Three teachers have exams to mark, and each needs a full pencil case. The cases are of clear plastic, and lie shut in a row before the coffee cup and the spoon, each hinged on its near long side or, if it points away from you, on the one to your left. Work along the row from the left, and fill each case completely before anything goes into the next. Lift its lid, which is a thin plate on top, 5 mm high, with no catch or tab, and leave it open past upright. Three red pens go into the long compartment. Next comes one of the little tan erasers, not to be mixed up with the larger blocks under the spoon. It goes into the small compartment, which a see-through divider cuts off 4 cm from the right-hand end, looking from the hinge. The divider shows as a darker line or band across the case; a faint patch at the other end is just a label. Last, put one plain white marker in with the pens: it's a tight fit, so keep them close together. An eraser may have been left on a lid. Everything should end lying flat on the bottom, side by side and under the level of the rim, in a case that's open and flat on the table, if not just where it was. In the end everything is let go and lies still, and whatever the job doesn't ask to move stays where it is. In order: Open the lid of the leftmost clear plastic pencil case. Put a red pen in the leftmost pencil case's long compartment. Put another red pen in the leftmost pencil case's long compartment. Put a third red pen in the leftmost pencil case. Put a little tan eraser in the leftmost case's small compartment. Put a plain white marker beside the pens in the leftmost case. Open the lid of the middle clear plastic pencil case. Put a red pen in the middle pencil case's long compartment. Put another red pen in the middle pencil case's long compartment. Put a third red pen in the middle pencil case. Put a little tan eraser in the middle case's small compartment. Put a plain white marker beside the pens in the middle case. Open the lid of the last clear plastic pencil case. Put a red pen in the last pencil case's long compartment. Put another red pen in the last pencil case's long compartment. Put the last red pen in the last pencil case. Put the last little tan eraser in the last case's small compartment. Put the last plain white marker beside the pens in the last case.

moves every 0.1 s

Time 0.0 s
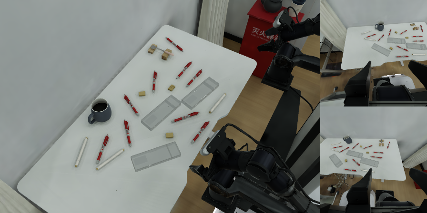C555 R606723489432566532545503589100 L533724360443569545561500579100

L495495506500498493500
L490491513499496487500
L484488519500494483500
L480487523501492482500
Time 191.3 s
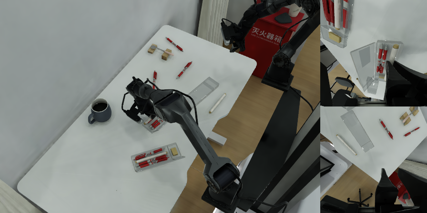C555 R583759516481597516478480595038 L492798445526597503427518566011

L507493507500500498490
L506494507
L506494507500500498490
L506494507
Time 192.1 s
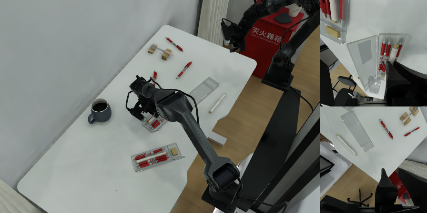C555 R583759516481597516478480595038 L496800447528596501430520568011

L499491502
L499491502
L499491502
L499492502
L498494502
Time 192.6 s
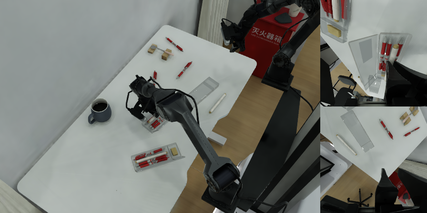C555 R583759516481597516478480595038 L496799447529596501429521567011

L498495502
L498496502
L498497501
hold
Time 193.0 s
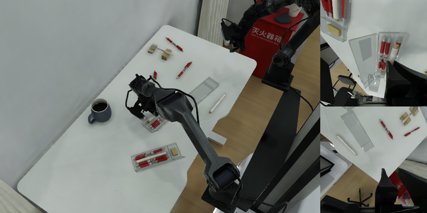C555 R583759516481597516478480595038 L496798448529596502429520567011

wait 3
L498507499
L497512499
L497514499
L498517499
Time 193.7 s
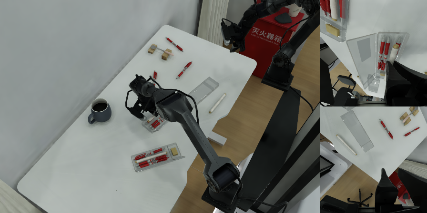C555 R583759516481597516478480595038 L496799448529596502429520567011

L499517499
L498516499
L498515499
L498512500
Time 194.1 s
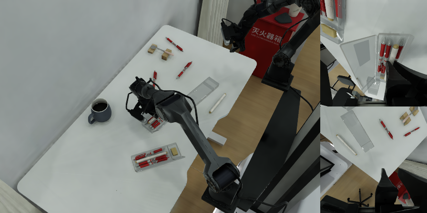C555 R583759516481597516478480595038 L496802448529596501429521567011

L498512500
L498513500
L498512499
L498509499
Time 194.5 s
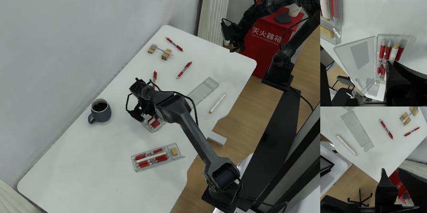C555 R583759516481597516478480595038 L496804448529596501429521567011

L498507499
L498507500
L498506500
L499506499
L499505499
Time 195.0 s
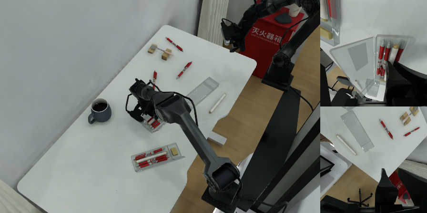C555 R583759516481597516478480595038 L495805448529596502429520567011

L500504499
L501503499
L501502499
hold
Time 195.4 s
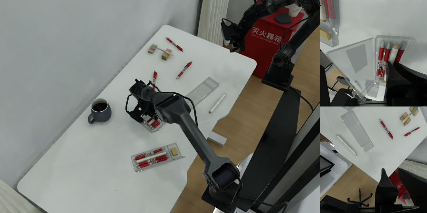C555 R583759516481597516478480595038 L495806448529596502429520567011

hold
hold
L500500499500500500514
L500500499500500500506
hold
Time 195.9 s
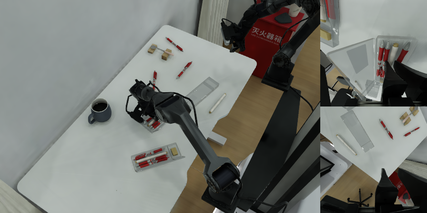C555 R583759516481597516478480595038 L495806448529596502429520567018

hold
hold
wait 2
L498494500
L498489500
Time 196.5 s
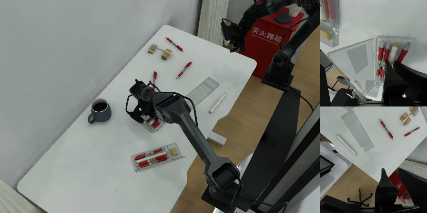C555 R583759516481597516478480595038 L495806448529596502429520567017

L496481500
L496473500
L498471499
L500472499
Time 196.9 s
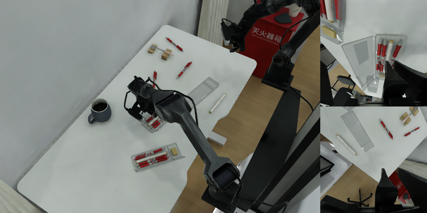C555 R583759516481597516478480595038 L494799449529596503429519568017

L501482498
L501490497
L501496497
L501497497
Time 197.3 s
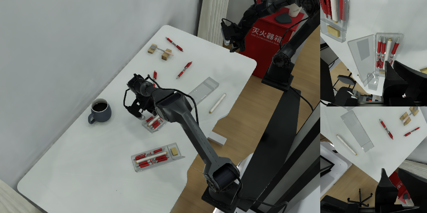C555 R583759516481597516478480595038 L494796449529596504429519568017

L501497497
L501497497
L500497498
L500498499
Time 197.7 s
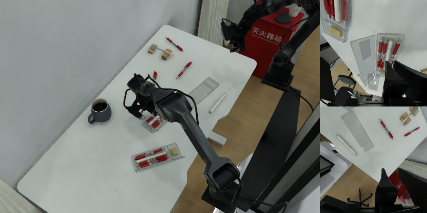C555 R583759516481597516478480595038 L494796448529596502429520567017

hold
L499498501
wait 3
R490502492501496496508 L499491491501502503500
R481503484502493492508 L498482481502504505500
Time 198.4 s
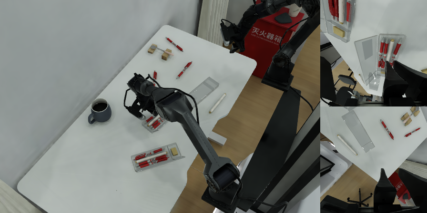C555 R582759515481597516477480595042 L495795447529596502429521567017

R475510479503491489516 L497478473503506507500
R473517479504490487513 L496479470504508508500
R473521479504489487519 L496482466504508509500
R473523479504489488514 L497484465504509509500
